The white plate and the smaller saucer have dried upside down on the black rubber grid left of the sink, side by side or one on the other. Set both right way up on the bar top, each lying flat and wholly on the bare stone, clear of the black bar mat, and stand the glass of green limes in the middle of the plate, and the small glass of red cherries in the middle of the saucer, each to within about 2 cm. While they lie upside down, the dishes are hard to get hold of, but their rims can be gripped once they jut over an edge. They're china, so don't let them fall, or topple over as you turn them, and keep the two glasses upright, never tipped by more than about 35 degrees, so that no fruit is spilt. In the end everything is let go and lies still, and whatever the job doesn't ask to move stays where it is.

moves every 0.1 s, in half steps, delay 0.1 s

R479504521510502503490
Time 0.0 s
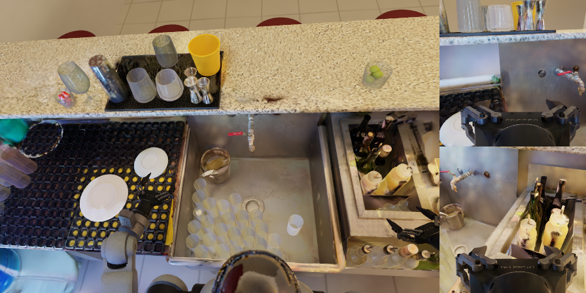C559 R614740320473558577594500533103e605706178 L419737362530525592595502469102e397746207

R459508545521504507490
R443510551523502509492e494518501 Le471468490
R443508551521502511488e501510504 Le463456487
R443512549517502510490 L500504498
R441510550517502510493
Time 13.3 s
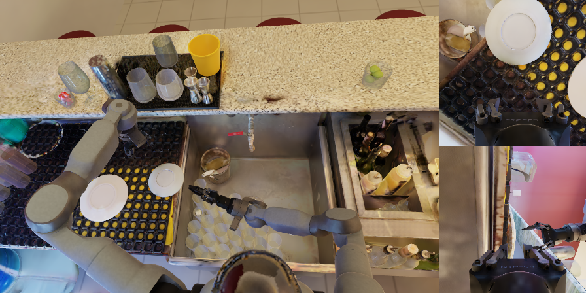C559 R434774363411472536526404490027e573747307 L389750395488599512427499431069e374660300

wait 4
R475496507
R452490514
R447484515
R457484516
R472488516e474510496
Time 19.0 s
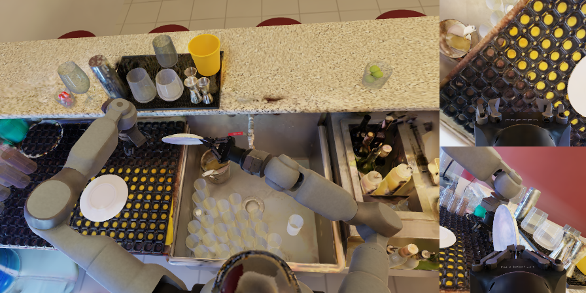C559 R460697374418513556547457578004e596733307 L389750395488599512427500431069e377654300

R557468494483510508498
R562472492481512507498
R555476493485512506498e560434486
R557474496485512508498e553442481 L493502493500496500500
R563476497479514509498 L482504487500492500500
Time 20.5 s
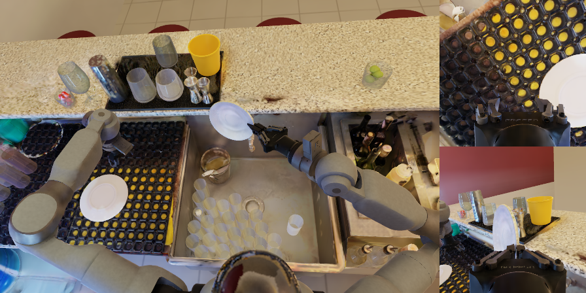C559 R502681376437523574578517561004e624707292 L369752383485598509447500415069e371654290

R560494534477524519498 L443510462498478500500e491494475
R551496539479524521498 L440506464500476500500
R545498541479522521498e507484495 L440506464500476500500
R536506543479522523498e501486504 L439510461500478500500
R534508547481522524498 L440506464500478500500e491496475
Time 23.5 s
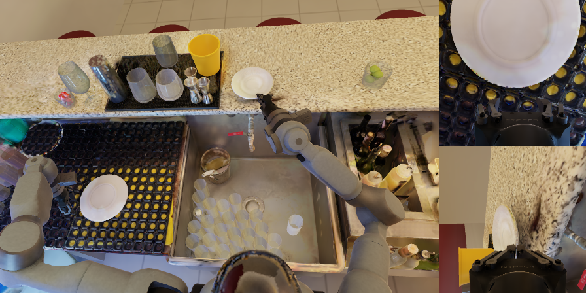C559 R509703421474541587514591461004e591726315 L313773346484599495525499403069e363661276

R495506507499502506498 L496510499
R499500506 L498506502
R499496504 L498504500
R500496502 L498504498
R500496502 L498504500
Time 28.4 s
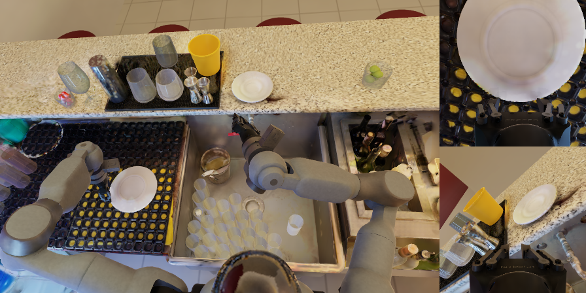C559 R488695393475540588579561495021e592701323 L353773359482598496525500403070e369653285

R470494482515484468500 L577504515
R466500481515482468505e497438506 L577504515
R466502481515482468505e499430504 L575504512
R474504484517484466500 L575504512
R474508484517484466500 L575504512
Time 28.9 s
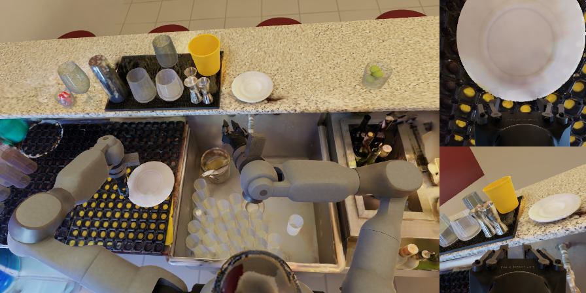C559 R481696389474536589593535513025e591687324 L371773364483598496525500403070e373651291

R470514482517482468500 L575504512
R470516482516482470500e496452497 L575504512
R474522482518482470500e496450497 L550504507
R500500500500500500500 L500500500500500500500
R500500500500500500500 L500500500
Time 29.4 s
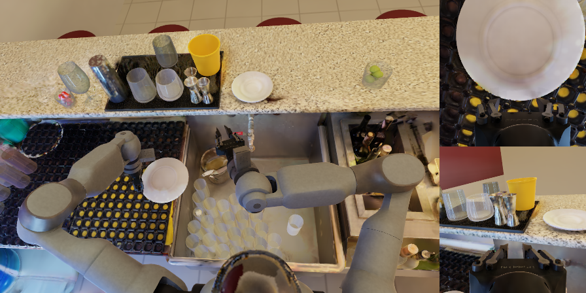C559 R476701385470533589595514527026e590679324 L384773367483599496524500403070e377650296

R495488503509496495500 L498502498
R496502497503496494500
hold
R500496500
hold
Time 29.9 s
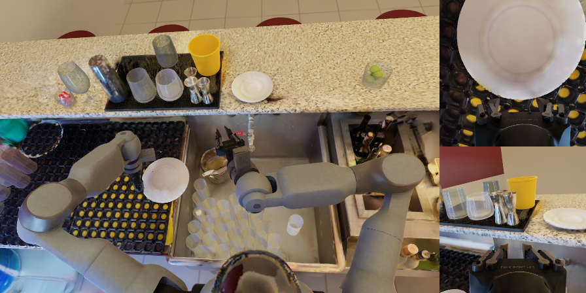C559 R475700385470531590595510528026e590679324 L383773367483598496525501403070e377650296

R500496500
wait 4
R491506495505496491500 L498484498
R484514488510490483500 L496468497
R480522485515488480500 L478448499
R484524488515488480500e492476499 L462436499500502500500e506464473
R484526486513488480500e492474499 L458436498e508462473
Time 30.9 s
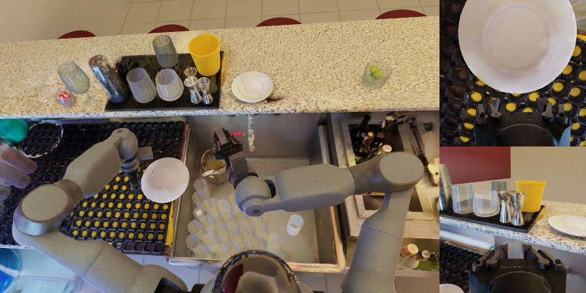C559 R472703383467527590593495536026e589677324 L380765365484599495524499403069e377646292

R487522488515490480500 L456434500
R486528488513488482500 L460432499
R486530488513488482500 L460428500
R493520493510494487500 L471450502
R487528488512490484500 L485476504e516478498
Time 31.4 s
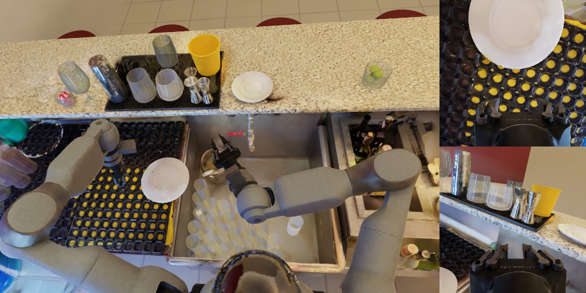C559 R469709381463522590588477542026e587673325 L372751364484599495524499403069e378640287

R482536485521486477500 L494492501e519480507
R482550481524484473500 L492492503
R482554481524484475500 L494494503
R482556481526484475500e491534509 L495494503
R482560481526484475500e492546511 L495494503
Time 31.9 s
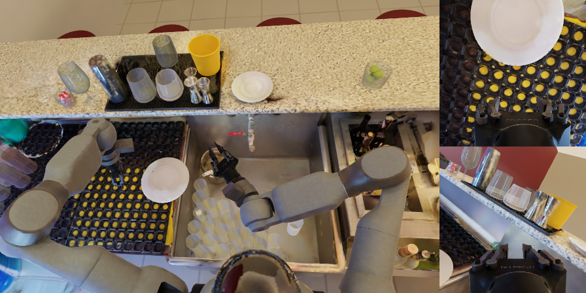C559 R464716377453508588574449544026e583675326 L372750363484599495524499403069e380637287

R484570484523484477500 L497496504e513488506
R482566483525484477500 L498498502e515486508
R482568483525484477500e491554507 L496498499
R480566483527484479500e499570504
R486574488527486481500
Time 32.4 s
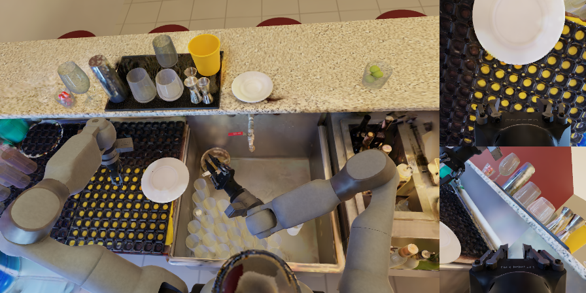C559 R459731372440497580555426539026e580685328 L371750364483598495524500403069e381636287

R482574487529484482500
R476572485529484482500e490562501
R476572487528484484500e499576496
R477576489528484486500 Le513490508
R475574491528482486500 Le513490508
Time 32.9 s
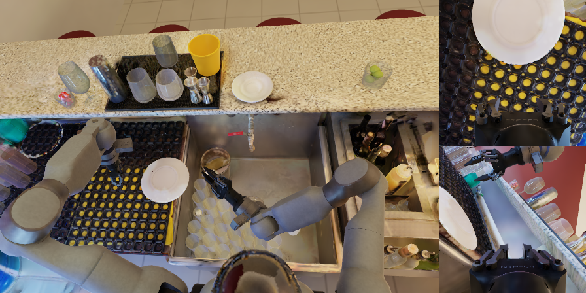C559 R453748367427487567538410523026e577699329 L371750364484599495525499403069e382635287

R483546494517490490500e499548494
R482546496517490492500e508558487
R475556492523486493500
R482550498517490492500
R478544495517488494500e493544491
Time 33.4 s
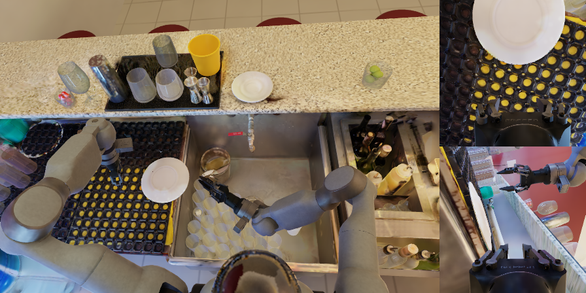C559 R447760365419482555528405510026e573709328 L371750364483598495525499403069e383634287

R473542490521484495500e496554485
R480552499517490494500
R490530503509496495500
R486520496508494497500e501530490
R485522492510492497500e504538484
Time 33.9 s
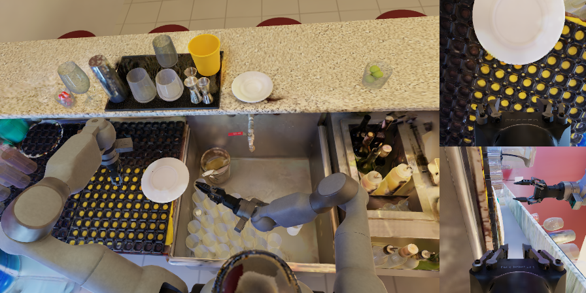C559 R441767362412478543524403499026e570717327 L371750364483598495525500403069e383634288

R492526501506494499500 Le509494505
R492520501506494499500 Le509494507
R490516499506496499500
R491514495506496499500e508532485
R491514493504496499500e515534482
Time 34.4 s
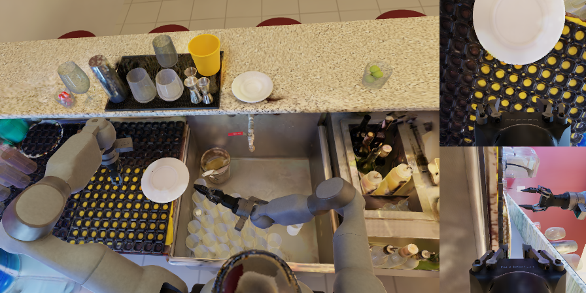C559 R438772361410477537522403494026e570722325 L371750364483598495524500403069e384633288

R497512504502500500500
R496510501504498499500
R494510497504496499500
R495506495e506520489
R496504497e510518487
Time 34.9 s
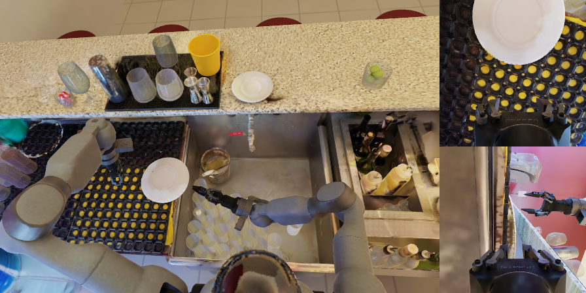C559 R437774361409477534521403491026e570726323 L371750364483598495525500403069e384633288

hold
hold
hold
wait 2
R475494509
R449488519
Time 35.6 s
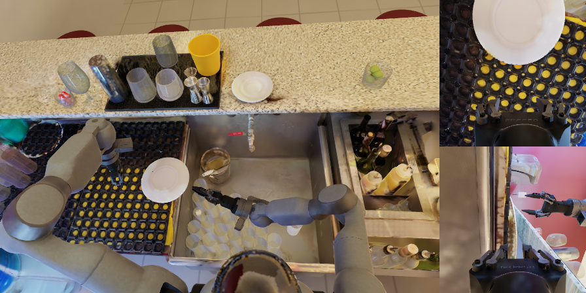C559 R436774362409477535521403492026e570729321 L371750364483598495525500403069e384633288

R444482523e471524494
R453486518e482530487
R472492516
R479492509
R487496506
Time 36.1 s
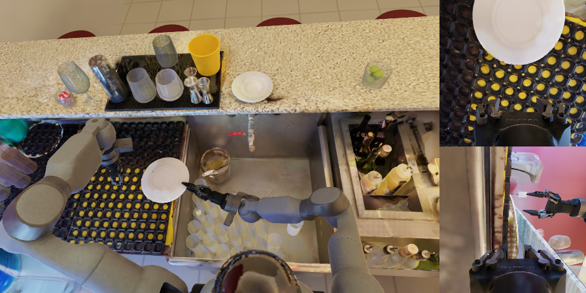C559 R426771366409477535522403492026e565732320 L371750364483598495525500403069e384633288

R494498503e506520487
R498500502500500500474e508520487
R501500504498502502474
R502500502500502500484
hold
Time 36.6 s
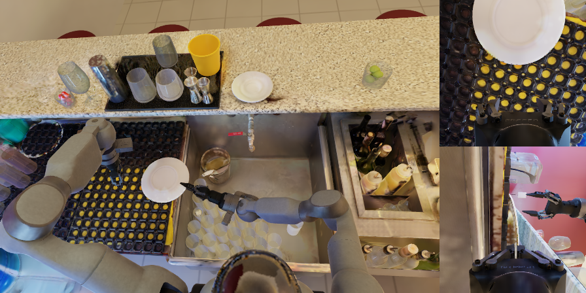C559 R425771366409476535522403492004e565734319 L371750364483598495525500403069e384633288

hold
hold
R500476502
R500452500
R530428500492486499497
R561410498484474498497e598440505
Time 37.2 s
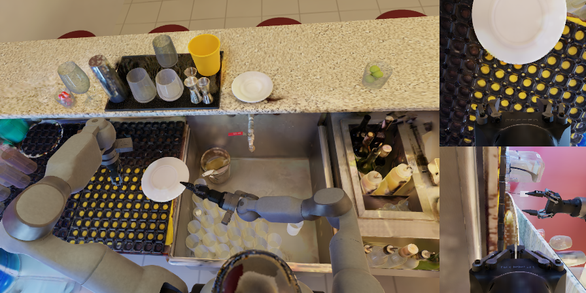C559 R427767365407481532519402497004e571729320 L371750364483598495525500403069e384633288

R580400507480474495497e613430497
R582398505478476495497
R574408492477478491497
R572416494476482487497
R564430489474486482497e574426476
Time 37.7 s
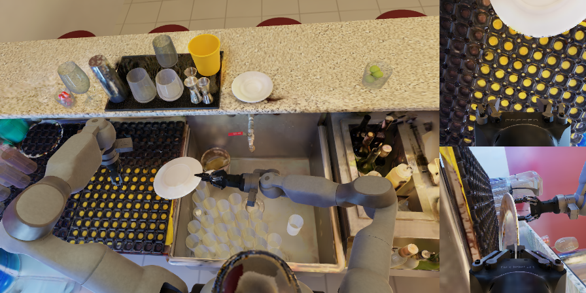C559 R447750365401498514506403524004e593711319 L371750364483598495525500403069e384633288

R554442487476492483497e562440474
R530456490487496492497
R524464487487500490497
R526474485480502485497
R522472489486502488497
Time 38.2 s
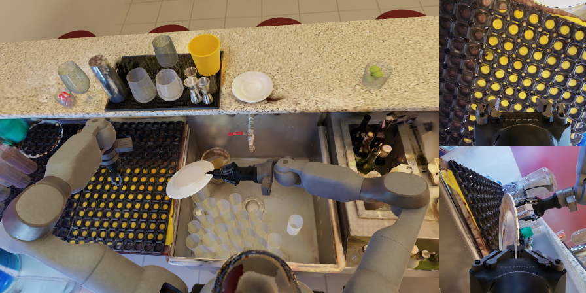C559 R458744362402516511490410543004e605698315 L371750364483598495525500403069e384633288

R516480490487504490497
R514488488483506490497
R514488488485506490497
R507484491493504493497e512492489
R503486492493504495497e509498491
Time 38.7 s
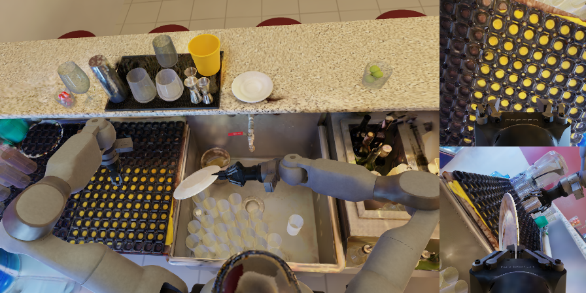C559 R463744360405529512482418555004e609690312 L371750364483598495525500403069e384633288

R501486494490506497497
R503488492491506495497
R503486494493506495497
R503486494493506495497
R501486496494504497497
